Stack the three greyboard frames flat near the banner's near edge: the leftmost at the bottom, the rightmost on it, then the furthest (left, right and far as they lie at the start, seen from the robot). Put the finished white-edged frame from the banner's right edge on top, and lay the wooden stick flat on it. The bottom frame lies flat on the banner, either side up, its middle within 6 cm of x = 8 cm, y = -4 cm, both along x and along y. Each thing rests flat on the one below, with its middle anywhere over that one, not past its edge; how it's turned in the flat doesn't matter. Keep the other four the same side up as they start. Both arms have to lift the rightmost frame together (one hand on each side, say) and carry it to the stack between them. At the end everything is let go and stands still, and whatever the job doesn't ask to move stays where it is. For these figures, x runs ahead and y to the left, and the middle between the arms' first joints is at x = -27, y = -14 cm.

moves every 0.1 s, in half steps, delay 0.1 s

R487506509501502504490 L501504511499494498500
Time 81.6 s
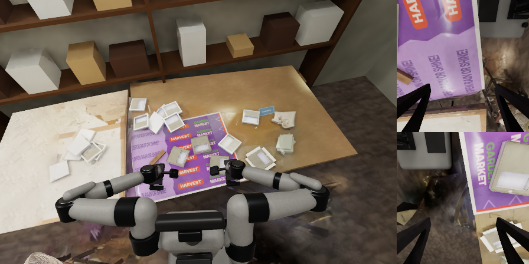C556 R539766355501600499497501600089e594678305 L446768350499600498504498400089e394679297

R475512516500506508490 L498508524497488495500
R459520530501508513474 L499516541497478489500
R449526536502510515480 L501522550495472486500
R461520522501508513490e486522529 L500518531496480493500e508516525
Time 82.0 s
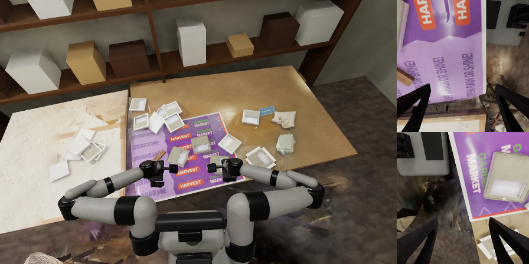C556 R532768361494600501501499600057e593683310 L446769357506600497517495401089e395682300

R459522520501508513480e484520527 L502518530494482492500e510514525
R454522533502510515480 L504516545493476488500
R458512534505506514489 L499508549501480490500
R457522519499506512481 L504518532496480491500
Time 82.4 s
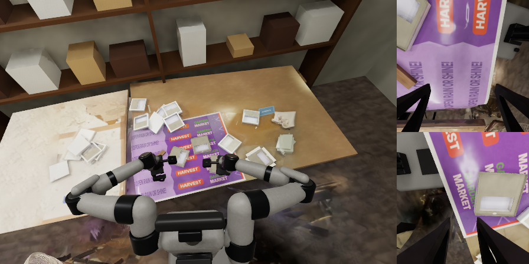C556 R524771367486599504506497600036e590690315 L446771366514599496529492405089e396687305

R451528528500510516480 L505524536491476487500
R457520528501508513489 L499516541496480491500
R457522521499508512491 L503516536496480491500
R450524532500510516491 L503520542493474488500
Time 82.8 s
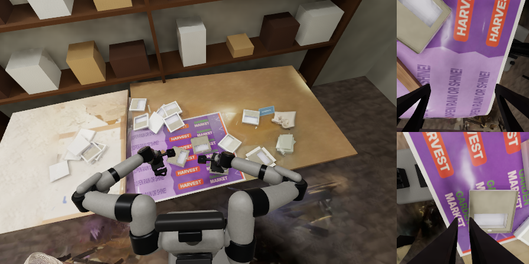C556 R516775372478597505511498599009e587698319 L447775372522597494541485410089e398693308

R462520527501510513500 L501520535494480490500
R459522522501508513500 L503516534494480490500
R448524531502510517500 L507518543494474486500
R460520526501508513496 L503516536494480490500
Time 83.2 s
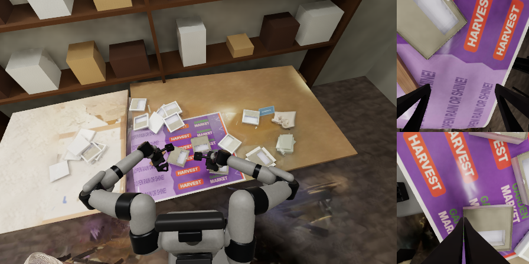C556 R507779380469595509518497598001e582706322 L447778382531595495553479418089e401699312

R455520521500506515500 L504518532494480490500
R447522533502510517500 L505520543493474488500
R458520526500508515500 L501518534494480490500
R453520520500506515500 L508518533494482490500
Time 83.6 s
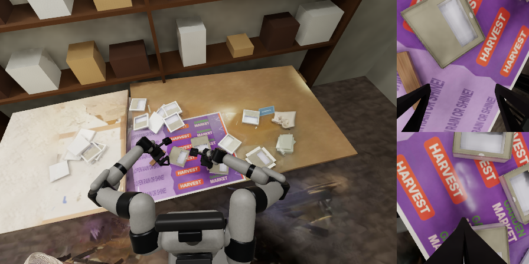C556 R499783385462592511523498597000e577715324 L447780390538593498563473427089e405705316

R449522534502510517500 L506518545494476486500
R459518528503508513500 L505514535495480488500
R460518518501506513500 L511514522494484490500
R464518525501506511500 L513516522494484490500
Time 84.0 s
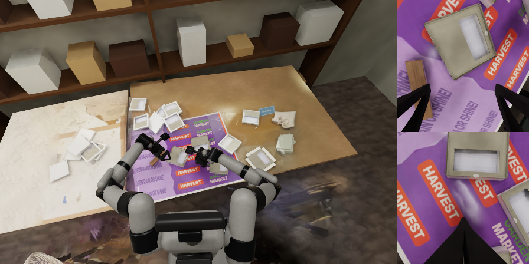C556 R491787390454588513527499596000e571721326 L448783397544590501569466436089e409709320

R464516525501508511500 L508518523494484490500
R475508514502504507500 L505510514495490495500
R480508511 L509510505497494497500
R487512511501502502500 L512510501
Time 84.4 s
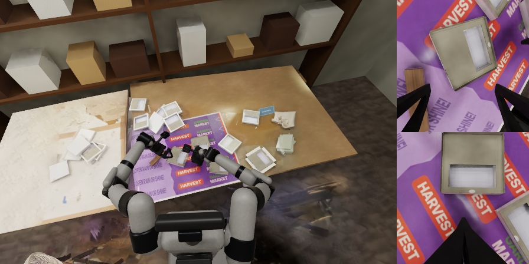C556 R485789393451586516530500595000e566725327 L450785400549587502572462441089e413712322

R483512510 L510512501498496499500
R485510508 L507514498
R490506508501502502500 L502510499498494499500
R493504504 L501508498
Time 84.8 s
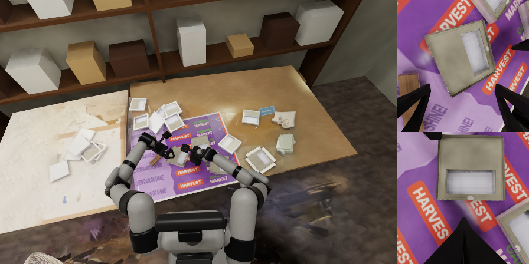C556 R482791394450585516530500595000e564726327 L452787401549587503572461443089e414714323

R495506505 L503506497
R494508507 L508508494
R492506506 L510506494
R493506504 L512506495
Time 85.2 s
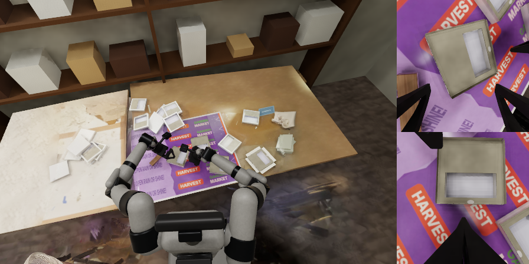C556 R481792395450585516530500595000e562727328 L453788400549587503573461444089e414715323

R497504503 L507504498
R499504502 L504500499
R501504502
R501504502
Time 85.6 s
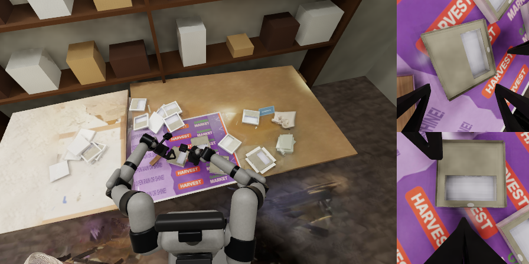C556 R480792395450585516530500595000e561727328 L454789400549587503573461444089e414715323

hold
hold
hold
hold
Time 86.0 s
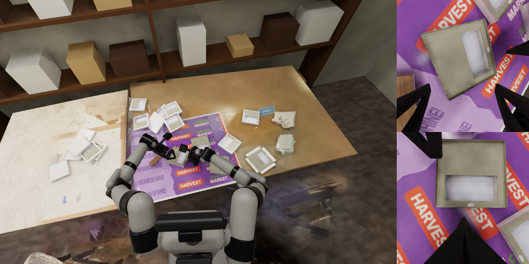C556 R480792395450585516531500595000e561727328 L454788400549587503573461444089e415716323

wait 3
R502506501 L502506501502500507500
R502512501500502500500 L504512501505498512500
R500522500 L508524500505498514500
R496528499 L507532498503498513500
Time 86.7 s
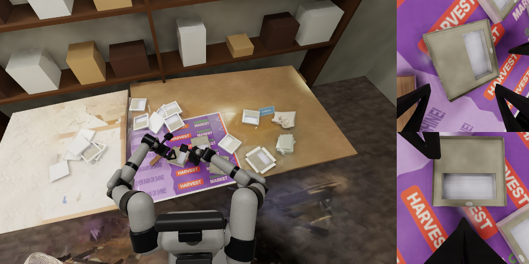C556 R481795396450585517532499595000e561728327 L454790400544590506576467444089e416717323

R494530498 L505534497500500508500
R494528498 L501534496
R485520500 L504528495
R481512503 L513522491
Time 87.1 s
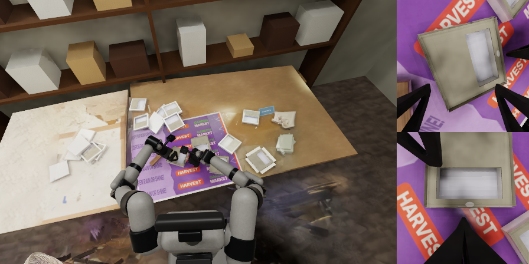C556 R480800396450585517532500595000e558730327 L456795400541591506577469445089e418720323

R472500505 L519514493
R472496505 L521508491
R476492506 L521502491
R476490504 L525500490
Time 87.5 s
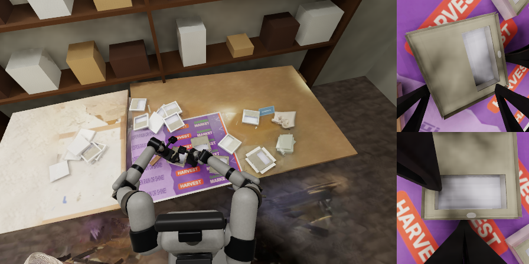C556 R477802397451585517532500595000e555731328 L457797399538592508579472445089e419722322

R477480500 L525492492
R479472501 L527484493500502494500
R481454501 L527466493500502492500
R479438501 L523456492498504493500
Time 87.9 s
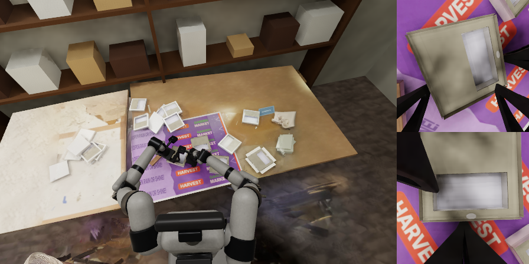C556 R478800397453586517534500594000e555730329 L458793399537592509580474446089e418722322

R479438501500496506500 L521460491498504493500e490476506
R479444501500496506500 L523464492498504493500
R481462501 L524480490497506495500
R480474499 L523494492497504495500
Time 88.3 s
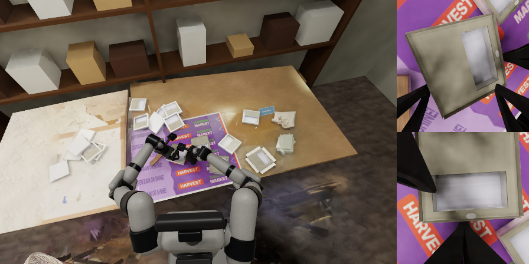C556 R477793398452586518534500594000e556728330 L458787400537592510580474446089e416719322

R480480497 L524500490498504493500
R480482497 L524502490496504493500
R480482497 L524502490496504493500
R478482496 L524502488496504493500
R480482497 L524502490497504495500
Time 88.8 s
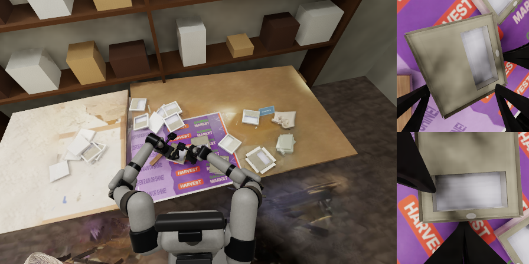C556 R477793398452586517534500594000e557728330 L458787399537592509580473446089e416718322

R482484497 L521502491497504495500
R482484497 L521502491498504493500
R482484497 L521500491498504493500
R482484499 L521500491497504495500
R482486497 L521500491498504493500
R482486497 L523500492498504493500
R482486499 L523500492498504493500
R482486499 L523500492498504493500
R482488497 L523500492498504493500
R482488497 L523500492498504493500
R482488497 L523500492498504493500
R482488497 L523500492498504493500
R482486497 L523500492498504493500
R482488497 L523500492498504493500
R485488488 L524500480498504493500
R488488476 L527500468498502493500
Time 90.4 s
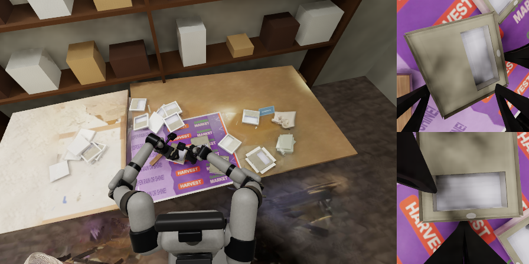C556 R478792398452586517534500594000e558728329 L458787399537592509579474445089e415719321

R491492458 L532504451497502495500
R494498445501496502500 L534512437495502495500
R496504432501494504500 L538518423496500493500
R497506429499494504500 L539518419496500493500e482536452
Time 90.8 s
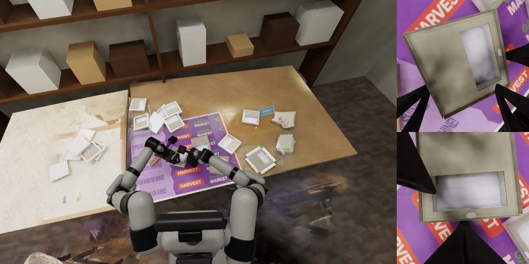C556 R479792389452586517532499595000e563729325 L460787390536593511581475447090e413725315

R499508427499494504500 L540522415494502492500e482528452
R497508429501494504500 L537520419496502493500
R498508433501494504500 L539518426498500491500
R494506438498496506500 L536518429496500493500
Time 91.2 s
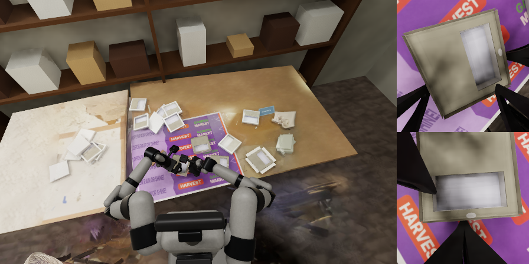C556 R483795377452586516530499595000e569731319 L463790377536593511582475448090e410731306

R491504450498496506500 L532512442494502492500e487506472
R488502461500496506500 L529512454496502493500e482492483
R486500469500496506500 L527510462498502493500
R482498474502496507500 L525508469500502494500
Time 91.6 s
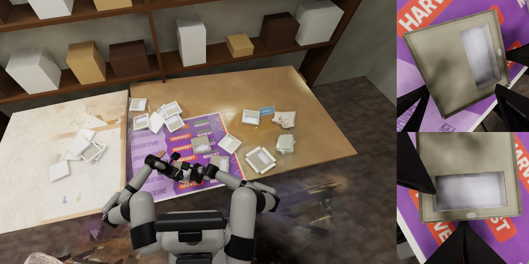C556 R485797369452586514529500596000e573732315 L465793369536593511582474449090e408734300

R484498477503496505500 L525508469498502493500
R482498483502496507500 L523508475496502493500
R480498490502496507500 L523508484498502491500e494492498
R479498492502498507500 L523508485498502491500e492488500
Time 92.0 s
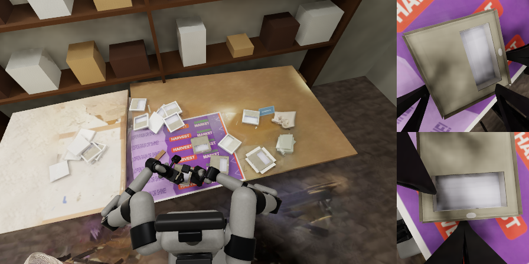C556 R485799366452587514529500596000e574732314 L465795366536593511582474449090e408734298

R478500490502498507500 L521510483496502493500
R479498494502498507500 L521506485496502493500
R480498497503496505500 L522506487498502493500
R480500497503496505500 L522508487498502493500
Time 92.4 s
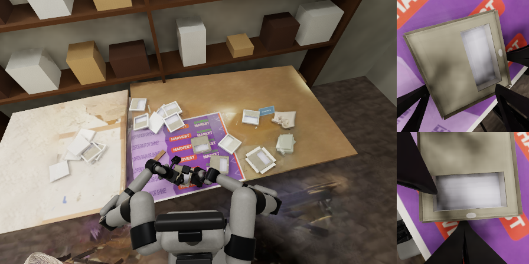C556 R485800365452586514529500596000e574732313 L465796366536593511582474449090e407733298

R478498496502496507500 L522508487498504493500
R478494498502498507500 L519506491498502493500
R478490498502498507500 L520504489496502493500
R478490498502498507500 L520502489496502493500
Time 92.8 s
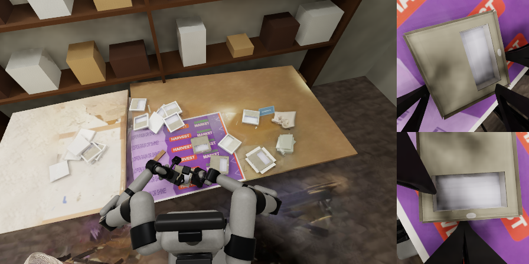C556 R486801365452587514529500596000e574733313 L466797366536593511582474449090e407733298

R478490498502498507500 L520502489496502493500
R478490498502498507500 L520502489496502493500
R478490498502498507500 L522502489496502493500
R478490498502498507500 L520502489496502493500
R478490498503498505500 L522500489498502493500e499496504
R478490498503498505500 L522500489498504493500
R480488499503498505500 L520500489496504493500
R480488499502498507500 L522498489496502493500
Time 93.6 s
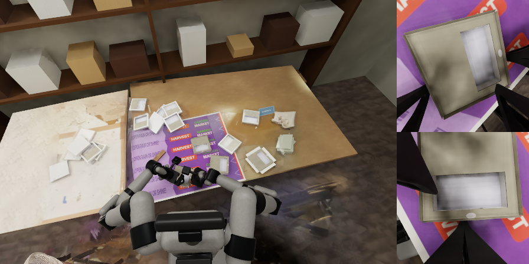C556 R485802365452586514529500596000e574733313 L466797366536593511582474449090e406732298

R478488498502496507500 L522500489496502493500
R478488498500496506500 L520500489498502493500
R479488501503498505500 L520500489498502493500
R480490499502498507500 L522500489496502493500
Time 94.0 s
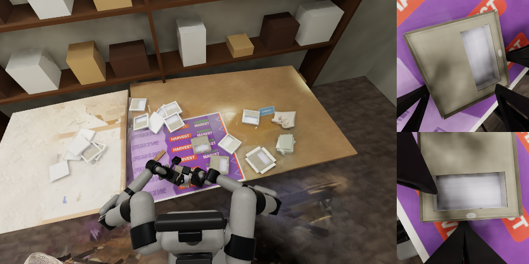C556 R485802365452586514529500596000e574733313 L466797366536593511582474449090e406732298

R483490495500498506500 L517500490498502493500
R486490496501498504500 L513500491498502493500
R493490494503498505500 L506500493498502493500
R500490492503498505500 L499500496498502493500
R509490490 L490496499
R516490488 L480492505
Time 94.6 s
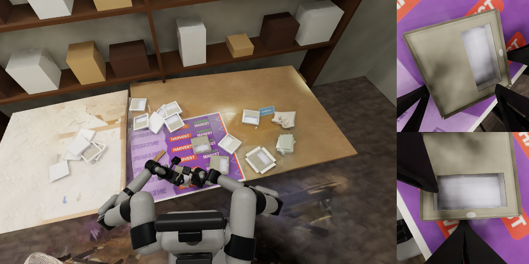C556 R486800364450585515527499596000e576731312 L466797364540591509581470449090e405730298

R524476488 L470474511
R533466492 L465456515
R548462501499500498500 L473448524505506504492
R562468509498500493500 L481452526509512506492e481448524
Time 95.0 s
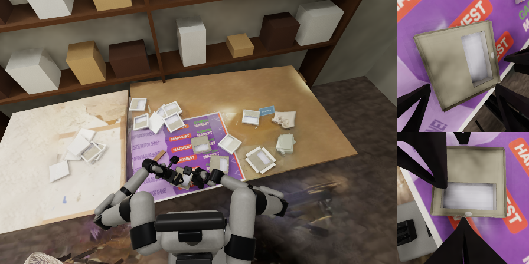C556 R487791362446583514526501597000e581727310 L465790365544590507578466448085e403726299

R578484519498498493500 L503472534513520506476e491452533
R581498522499496496500 L518488540517526505480
R560510514 L505496536514516504491
R564514515498500493500 L511496536514518502480
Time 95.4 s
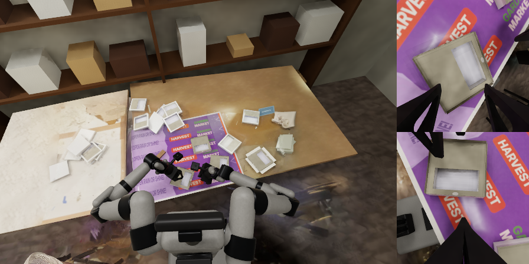C556 R499788367447584514524499597000e588719309 L470786368545589505568469434060e402720305

R569512519 L518504540516524502480
R567512520498500493500 L513502535512518503490
R569514519498500493500e518462496 L514496539514518502480
R569508519499496498500 L521500543516524502480
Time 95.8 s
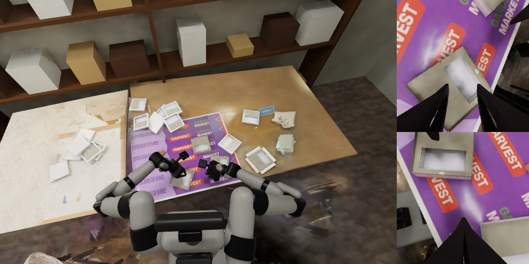C556 R507787370446583512522500598000e591713308 L476787372548588504557473422029e405718309

R566512516498498493500 L515500535514518502490
R572514518498500493500 L517498538514520502490
R571508521499496498500 L520504541516526502489
R565508520 L513502535514518504500
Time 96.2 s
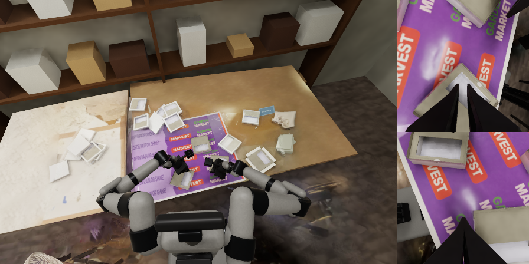C556 R517787374444582510518500598000e594709307 L483788376550587501541477412002e408716314

R572514516498500491500 L519496536514520502496
R573508520 L522502541516526500500
R565508520 L515500535512518501500
R573510520498500493500 L517498536514518502500
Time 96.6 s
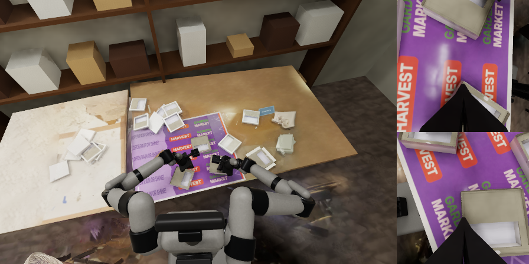C556 R528788378447584510518500598000e595705306 L490788380552585499527482405000e413715319

R571508519499494498500 L522502541516526502500
R565510520 L514504533512520501500
R569512515498500493500 L520498534514520502500
R569510513497496495500 L522502539516524502500
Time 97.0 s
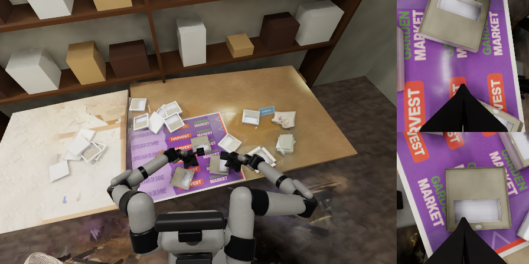C556 R536788381445583507513500599000e596704306 L496788384553585496511489401000e417715323

R564510515 L516502531512520501500
R555510513 L519500530512518501500
R549510509497498497500 L514506531514518504500
R553514512 L515506529512516503500
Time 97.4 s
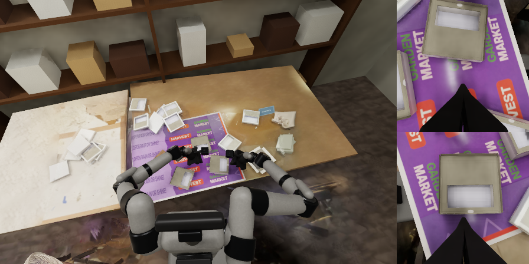C556 R546788385446584506511500599000e596703306 L503789388554584494496495400000e422716326

R529514508 L515506521508512500500
R508518500 L507510519508506502500
R505518497499498498500 L502512517505502504500
R509518498 L500508515505502504500
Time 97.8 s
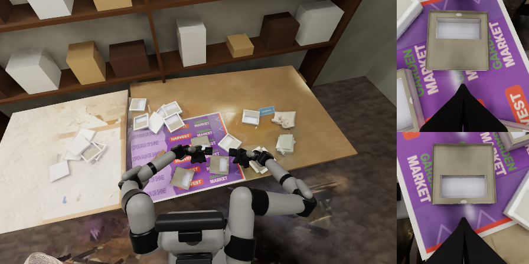C556 R548789387446584506511499599000e596705307 L508789390555583493490498401000e426717328

R511516497 L496510514505502504500
R509514496 L493512511505500505500
R507516496 L492514508
R505518495 L494512509
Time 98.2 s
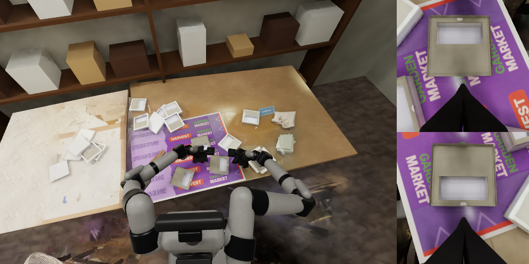C556 R546790388446584506510499600000e595706307 L511790390555583493488499401000e428717329

R505518495 L491514512503498505500
R509516496497504497500 L486512513503498505500
R514516495497504497500 L484510512503498505500
R518516495495504495500 L482508514505498504500
